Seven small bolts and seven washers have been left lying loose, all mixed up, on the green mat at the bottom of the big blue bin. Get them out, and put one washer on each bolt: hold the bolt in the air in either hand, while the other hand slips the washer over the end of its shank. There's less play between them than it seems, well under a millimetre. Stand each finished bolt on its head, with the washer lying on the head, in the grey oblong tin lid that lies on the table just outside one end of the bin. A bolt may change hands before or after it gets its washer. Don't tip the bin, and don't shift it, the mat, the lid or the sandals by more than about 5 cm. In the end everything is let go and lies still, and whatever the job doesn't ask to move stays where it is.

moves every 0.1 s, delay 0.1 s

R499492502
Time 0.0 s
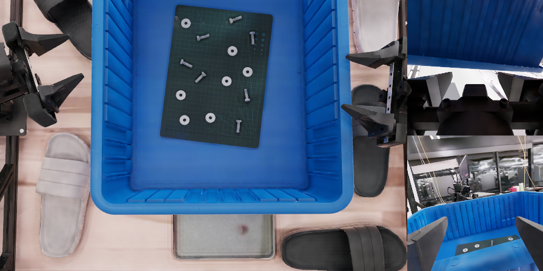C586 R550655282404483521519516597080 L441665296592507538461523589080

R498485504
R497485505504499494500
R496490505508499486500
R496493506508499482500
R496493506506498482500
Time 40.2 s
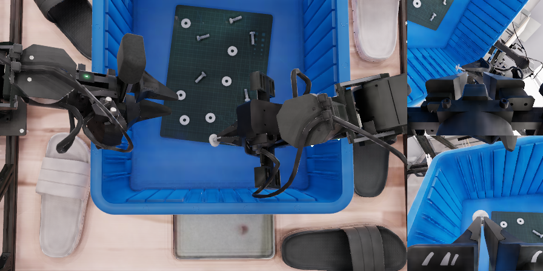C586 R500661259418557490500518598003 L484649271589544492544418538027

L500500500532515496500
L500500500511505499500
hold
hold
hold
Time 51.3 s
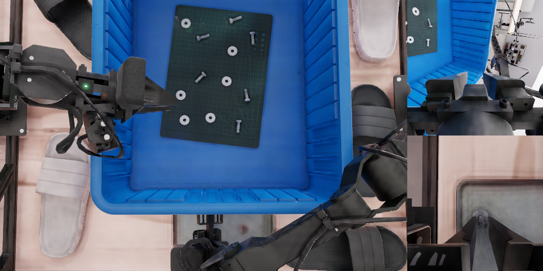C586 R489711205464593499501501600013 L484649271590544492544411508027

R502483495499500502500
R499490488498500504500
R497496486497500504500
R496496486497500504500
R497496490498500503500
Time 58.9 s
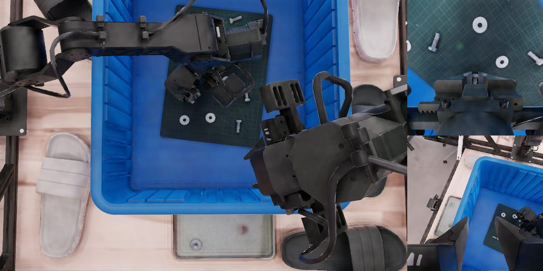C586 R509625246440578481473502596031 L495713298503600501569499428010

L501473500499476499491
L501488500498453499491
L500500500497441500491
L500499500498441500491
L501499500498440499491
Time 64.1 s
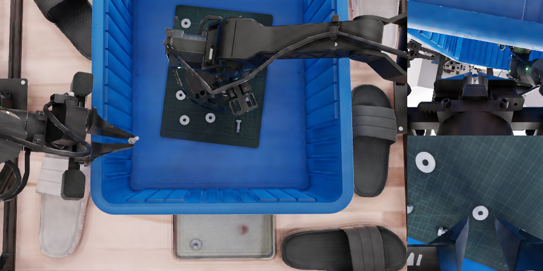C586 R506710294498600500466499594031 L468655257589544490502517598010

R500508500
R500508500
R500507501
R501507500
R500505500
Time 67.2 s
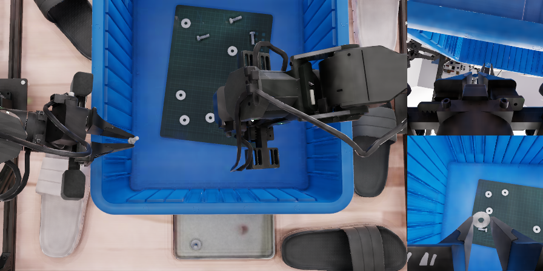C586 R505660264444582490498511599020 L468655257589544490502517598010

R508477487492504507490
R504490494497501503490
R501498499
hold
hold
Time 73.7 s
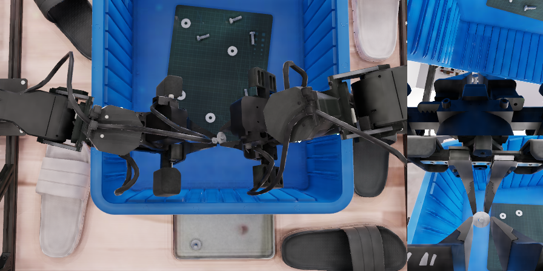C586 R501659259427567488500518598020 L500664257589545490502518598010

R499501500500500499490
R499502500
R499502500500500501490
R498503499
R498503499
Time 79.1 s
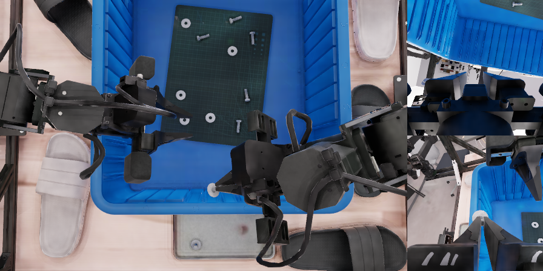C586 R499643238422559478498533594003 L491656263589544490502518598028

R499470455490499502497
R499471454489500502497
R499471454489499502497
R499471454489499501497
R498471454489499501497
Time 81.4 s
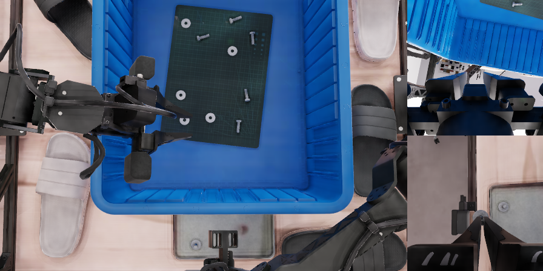C586 R494700197465593491501511599003 L491656263589544491502518598028

R506525505504498494497
R500503501
hold
hold
hold
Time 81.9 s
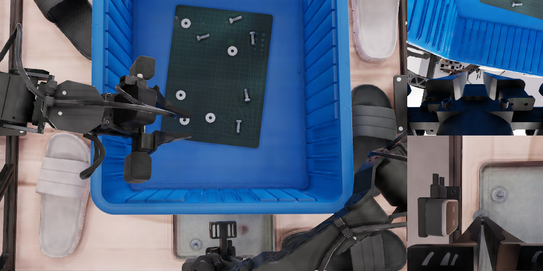C586 R496706199470595493500507600003 L491656263589544491502518598028

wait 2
R501501506501500499497
R501501512502500498497
R501502514
R500503513501500498497
R501506513502500497497
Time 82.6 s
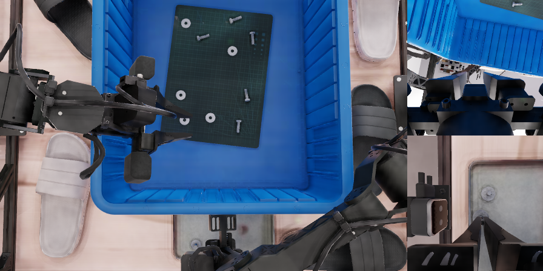C586 R496706203472596496500505600003 L491656263589544491502518598028

R501507511502500497497
R501508509502501497497
R500510506502501496497
R500509504502500496497
R500508503
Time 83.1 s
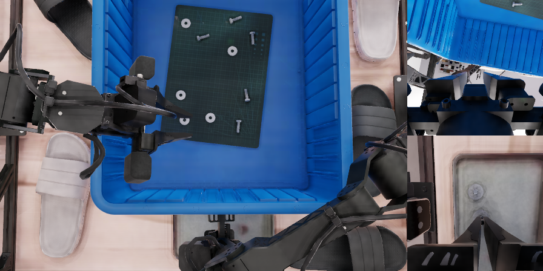C586 R497710207478597499501501600003 L491656263589544491502518598028

R500507502
R500505500500500500514
R500501500500500500510
R500501500500500500508
hold
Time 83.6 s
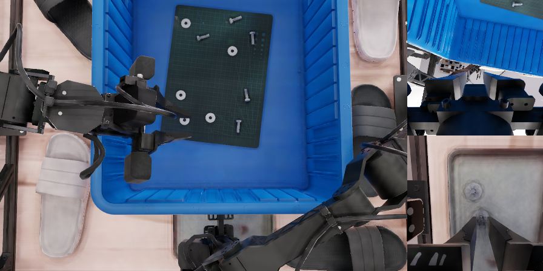C586 R497712207478598499501501600012 L491656263589544491502518598028

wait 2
R503490500
R505481500
R502483494499500502500
R499490488498500504500
R498496486498500504500
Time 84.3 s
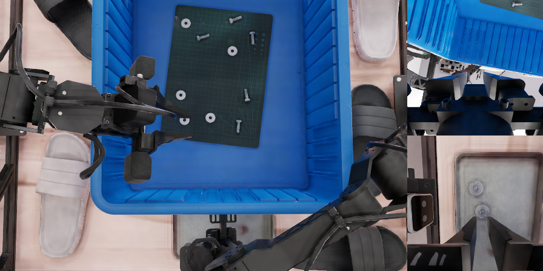C586 R498707205476597498500502600012 L491656263589544491502518598028

R497496485497500504500
R497496486497501504500
R497496486497501504500
R498497490498500503500
R498482496500493505519
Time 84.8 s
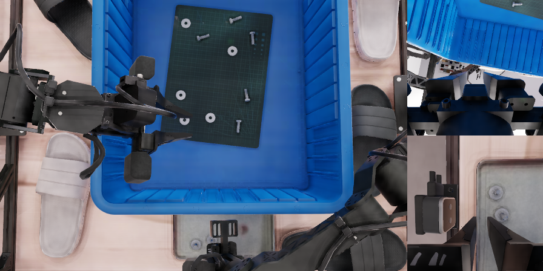C586 R497705198470595494500506600012 L491656263589544491502518598028

R499467500502486507519
R499457501503482508512
R500458502504482508500
R501459504504484509500
R501458506504484509500
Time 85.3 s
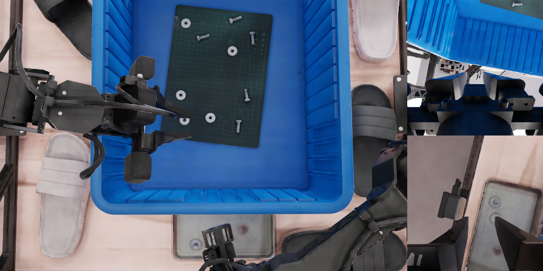C586 R496687198461591488472501596031 L491656263589544491502518598028

R503457510505483509500
R504457513505483509500
R507454519503487508500
R509452524502491506500
R512453529499499504500
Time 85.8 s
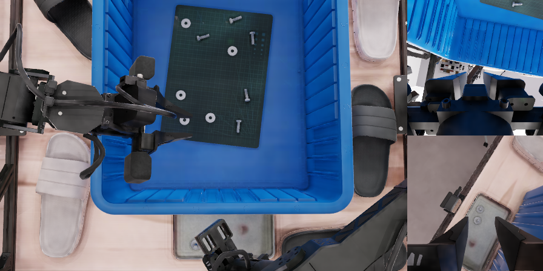C586 R497664205453586482450491586031 L491656263589544491502518598028

R513455532497504503500
R514459535496506502500
R514460537496506502500
R515462539496506502500
R516463540496506502500
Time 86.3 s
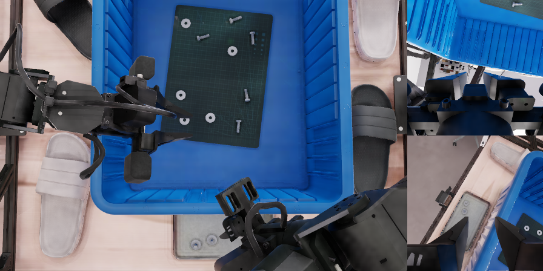C586 R504642222448583481458494590031 L491656263589544491502518598028

R516466542496506502500
R517466543496506503500
R517468543496505504500
R517468543496505505500
R511482525498503503500
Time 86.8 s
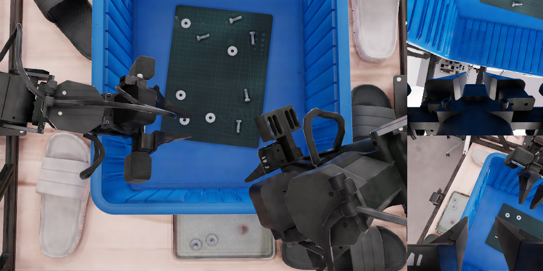C586 R511625244441579481467499595031 L491656263589544491502518598028

R504493508
hold
hold
hold
hold
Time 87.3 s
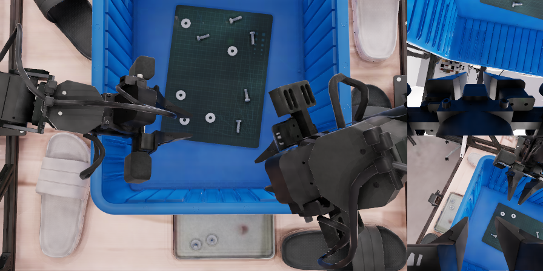C586 R513623246440578481468499595031 L491656263589544491502518598028

L502500501501500501500
L506502504502499503500
L512504509502498505500
L517508515503497508500
L522512520504497511500
L525516524504496513500
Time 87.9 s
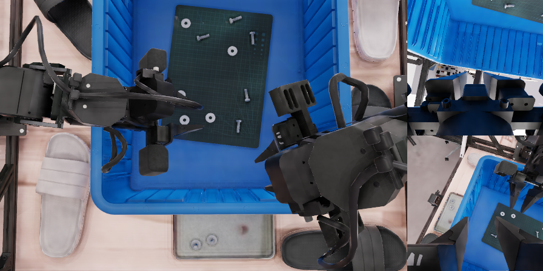C586 R513623246440578481468499595031 L497659268584554496496513599028

L526519529504496515500
L526522534504495517500
L525525539504495518500
L522529542503495519500
L517532544502495519500
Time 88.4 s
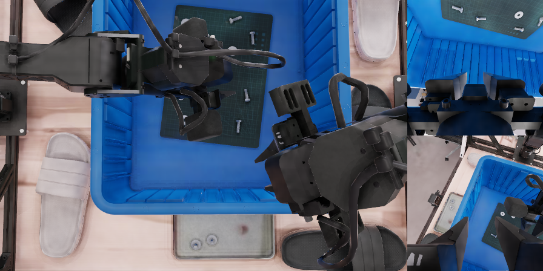C586 R513623246440578481468499595031 L510671286565576506486504599028

L512534546501495519500
L508535545500495519500
L503535545498495518500
L498534542498496517500
L495533538497497516500
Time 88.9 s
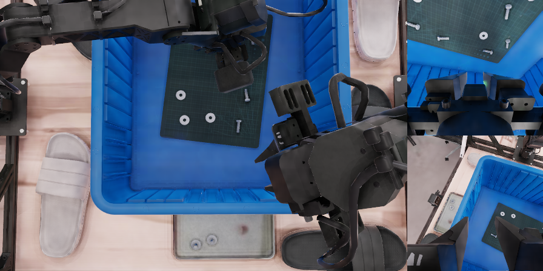C586 R513623246440578481468499595031 L513686306540591510477499597028

L492529534497497514500
L490526528497497512500
L491521522497498509500
L493516516498498507500
L495509509499499504500
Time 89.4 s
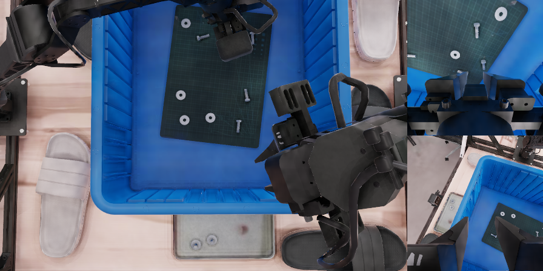C586 R513623246440578481468499595031 L508700322518598506473499596028

L498504503
hold
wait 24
L495502498500500501500
L489506496
L487507495499500502500
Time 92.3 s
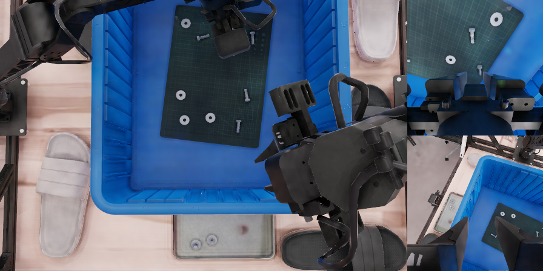C586 R513623246440578481468499595031 L505702322515599505473499596028

L488506495499500502500
L487505496499500502500
L489505496
L490506496499500502500
L490507496499500503500
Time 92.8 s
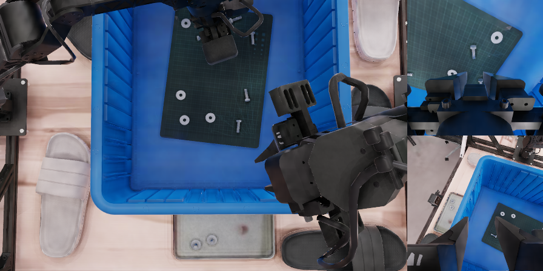C586 R513623246440578481468499595031 L500705320513599504473499596028

L489507496499500503500
L488507496499500503500
L489509496499500503500
L490510496499500504500
L492510497499500504500
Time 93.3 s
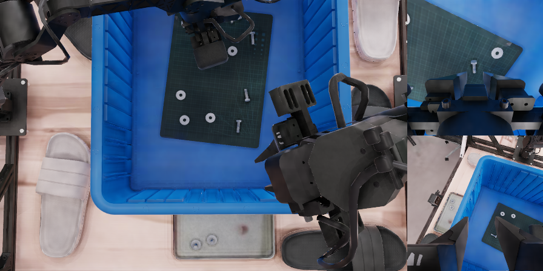C586 R513623246440578481468499595031 L494709318506600502473500596028

L494509498498500504500
L494512498498500505500
L496511499499500503500
L498509499
L500504500500500500472
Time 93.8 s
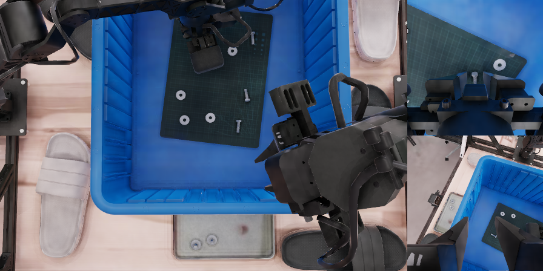C586 R513623246440578481468499595031 L492714317501600500473500596028

L500501500500500500472
L500502500500500501484
L499502500500500501491
L500501499500500500491
L499501500500500500491
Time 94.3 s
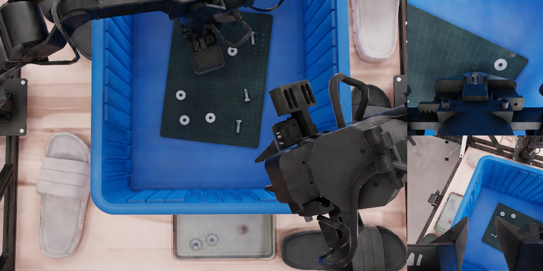C586 R513623246440578481468499595031 L492714316501600500473500596011

L499493498
L498486497
L499473488503502494491
L499462482506503486491
L498462474507504483491
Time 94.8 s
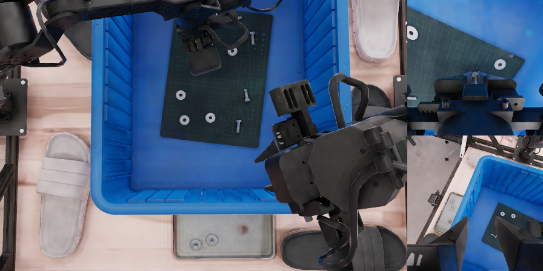C586 R513623246440578481468499595031 L491707314505600502474499597011

L496464472506505482491
L495466470505505482491
L495467468504504482491
L496468467503504482491
L495469466502504482491
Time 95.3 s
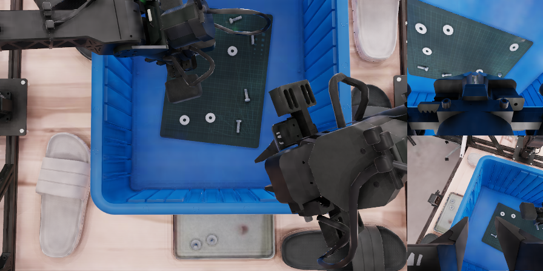C586 R513623246440578481468499595031 L489689298538592510482497598011

L495469465501504482491
L494470465499504481491
L494471464498504481491
L494472465498504482491
L494472465497504482491
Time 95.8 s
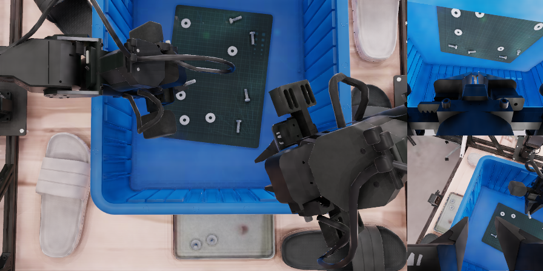C586 R513623246440578481468499595031 L487676282563577506488502599011

L494472464496505482491
L494472464495505482491
L493474464494504483491
L493474464493504483491
L493474464492505483491
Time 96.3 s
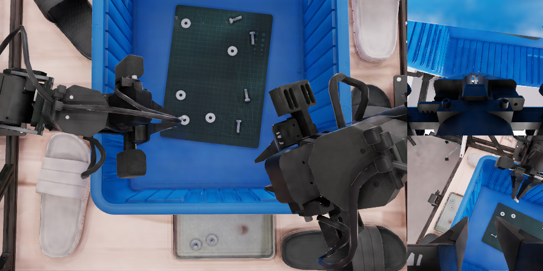C586 R513623246440578481468499595031 L483662262585553494498513599011

L496484478495503490491
L498494493498501496491
L499497501
hold
L500497499
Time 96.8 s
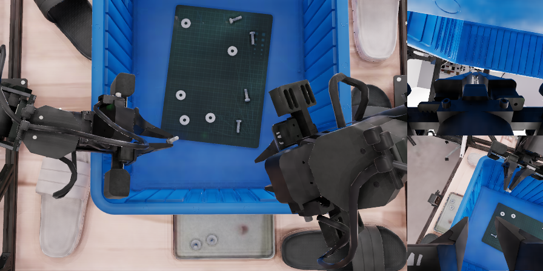C586 R513623246440578481468499595031 L483658257589545490502517598011

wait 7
R493509506502500498500
R477533522507501494500
R459567546512503487500
R452598570515503480500
R463619591515502475500
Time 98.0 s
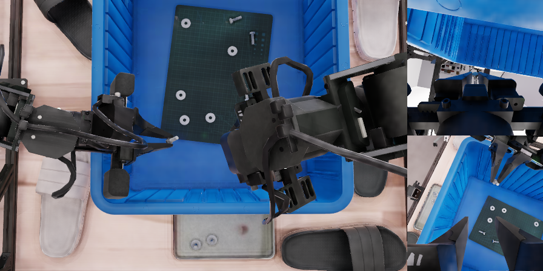C586 R500647262453588494470491595031 L483657257589544490502518598011

R485629603511501473500
R499579564505500484500
R513573559502500484500
R525581563501499483500
R537590568499500480500
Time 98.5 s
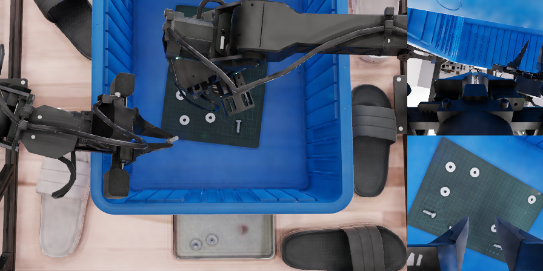C586 R500690296483599502468493594031 L483657257589544490502518598011

R529555538498499487500
R511520513499499496500
R502504502
hold
hold
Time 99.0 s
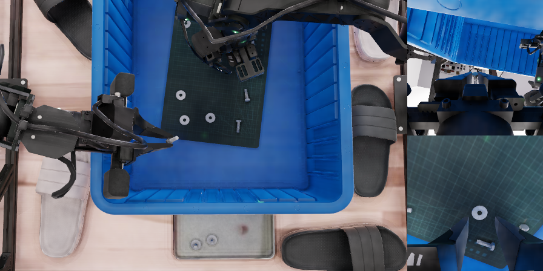C586 R510710311498600501466499594031 L483657257589544490502518598011

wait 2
R500503500
R500506500
R500508500
R500509499
R500508500
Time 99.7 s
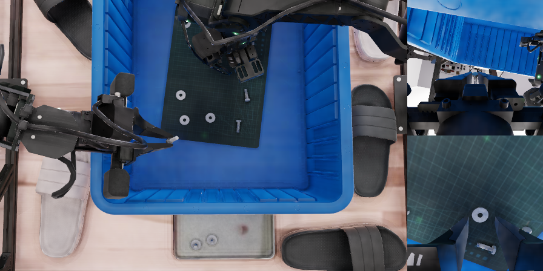C586 R510712311498600501466499594031 L483657257589544490502518598010

R500507500
R500506500
R500505500
R501503499500501499469
R500501500500501500469
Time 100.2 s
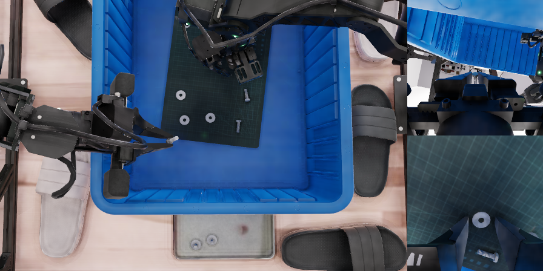C586 R510714310498600501466499594020 L483657257589544490502518598010

R501501500500500500480
R501501500500500500480
R501501500500500499480
R501493500
R501486500
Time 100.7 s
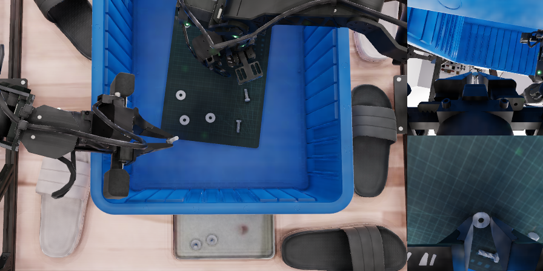C586 R510714310498600501467499594020 L483657257589544490502518598010

R501474500
R501465500
R501475500
R500491500
hold
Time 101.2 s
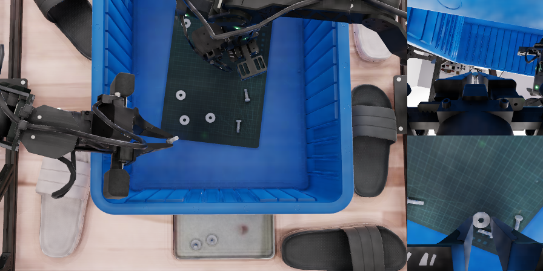C586 R510704310498600500467499594020 L483657257589544490502518598010

hold
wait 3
R498496497500501502490
R494487488500503505490
R488474476500506510490
R484463463500508514490
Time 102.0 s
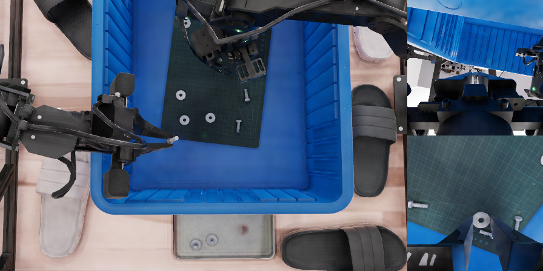C586 R508699306492600502470496595020 L483657257589544490502518598010

R484454453498510518490
R488447446495512521490
R493443442492512522490
R499442441489511521490
R506445443486510520490
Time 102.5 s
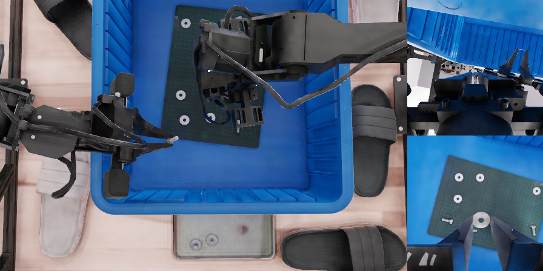C586 R502673280459591499491497600020 L483657257589544490502518598010

R511450448485508518490
R513457457486506514490
R512467468488504510490
R508480481492502506490
R503492492497501503490
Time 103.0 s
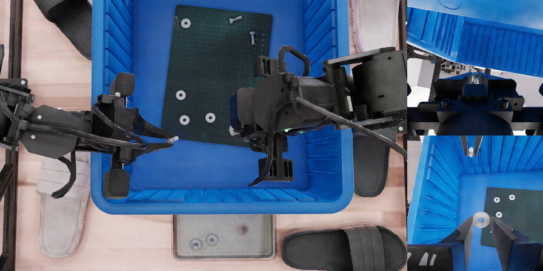C586 R507654260439578487500517599020 L483657257589544490502518598010

R501499499
hold
hold
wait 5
L511502500
L535510498
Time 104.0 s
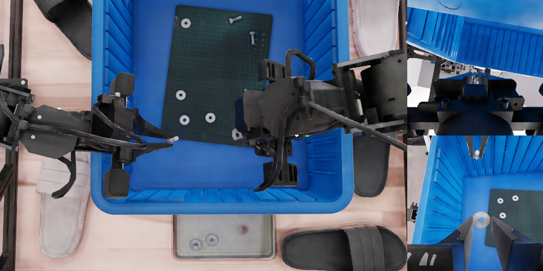C586 R507654260439578486500517598020 L484657257589544490502518598010

L554519500
L547520500
L523511500
L505503499
hold
